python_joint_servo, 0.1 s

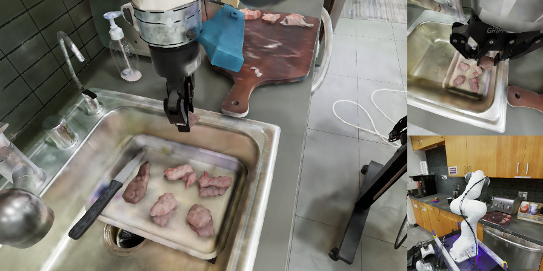R joints 32 47 23 -79 -18 123 30, 483 555 69, -2 3 -100, 46 -89 -4, 43. Camera 252 797 422, 39 -49 -78, -83 -56 -7
arm.servo_j([0.551, 0.827, 0.396, -1.379, -0.322, 2.152, 0.517])
arm.gripper.move(0.043)

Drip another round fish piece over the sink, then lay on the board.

arm.servo_j([0.482, 0.735, 0.406, -1.541, -0.314, 2.218, 0.493])
arm.gripper.move(0.003)
